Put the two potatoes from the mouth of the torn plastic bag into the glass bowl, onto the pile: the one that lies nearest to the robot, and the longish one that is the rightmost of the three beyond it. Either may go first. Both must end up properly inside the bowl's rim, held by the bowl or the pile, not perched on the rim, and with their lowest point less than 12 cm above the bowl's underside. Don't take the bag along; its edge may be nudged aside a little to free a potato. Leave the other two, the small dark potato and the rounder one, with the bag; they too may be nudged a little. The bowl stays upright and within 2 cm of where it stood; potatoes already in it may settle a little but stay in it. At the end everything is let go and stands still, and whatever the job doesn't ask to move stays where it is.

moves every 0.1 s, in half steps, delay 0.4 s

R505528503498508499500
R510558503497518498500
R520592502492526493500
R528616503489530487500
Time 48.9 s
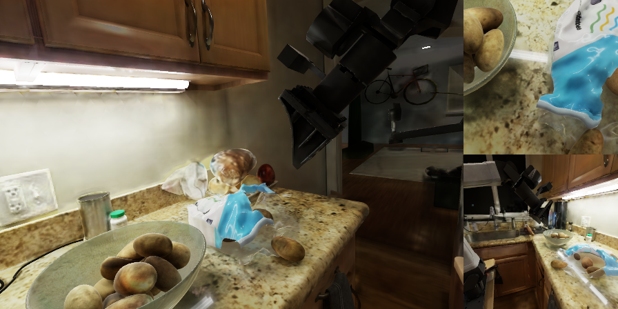C509 R532522352439569538553500585074

R527618505490532485500
R528614503492534486500
R530608504493534489500
R531602502494532490500
R528582500494526490500
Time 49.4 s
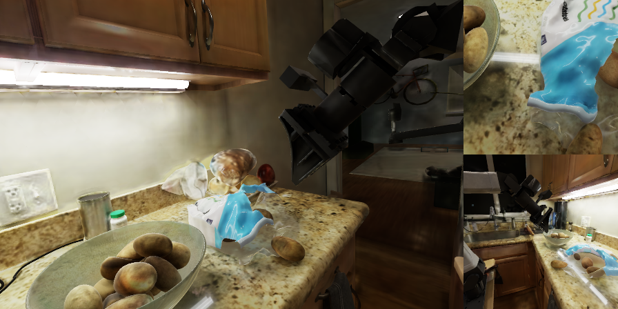C509 R532532354442569544561502579074

R524572498496522491500
R521562501497520494500
R524564498495518492500
R524560495494516490500
R521554496496514491500
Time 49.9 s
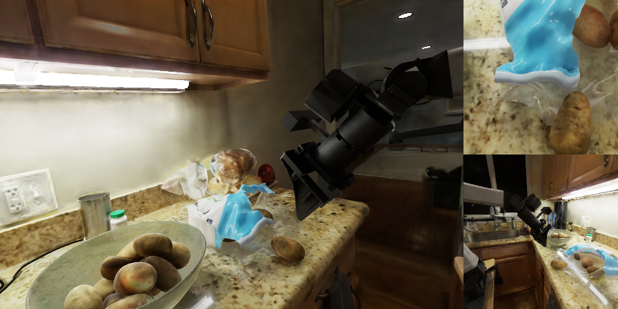C509 R535548355452572551574502567074

R518550497496512491500
R519552495496510491500
R518554492494510490500
R518554492494510490500
R517552494494508490500
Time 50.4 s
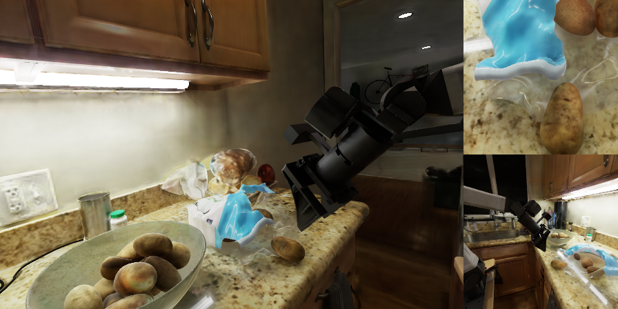C509 R537554356457572554580502561074

R517548494495506488500
R516544493495504488500
R516542493495504488500
R516542493495504488500
R516542493495502488500
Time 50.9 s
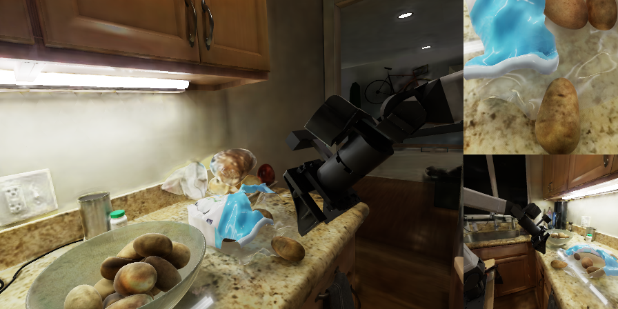C509 R537557356459572556582503557074

R514542492495502488500
R511534493496502491500
R508518495
R504506498
hold
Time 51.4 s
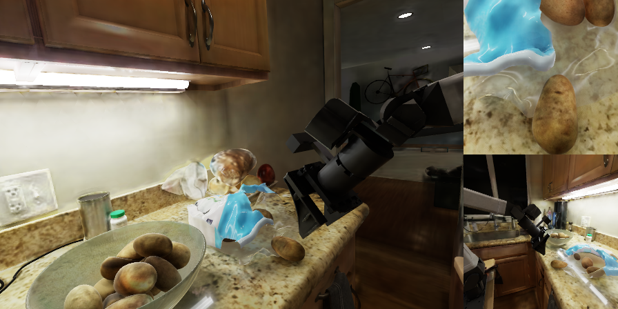C509 R538559356461573556583502556074

hold
hold
hold
hold
hold
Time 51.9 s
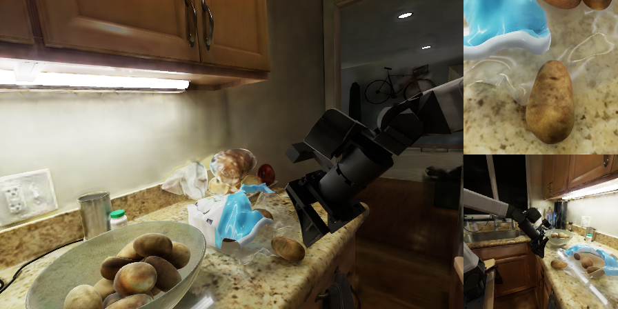C509 R539562355464575555583500555074

R487508527500506500500
R472518551501512498500
R475518550499512497500
R472512560502512501500
R461500570505512508500
R460504567505510508500
R471514557502506504500
R477514547
R475510546
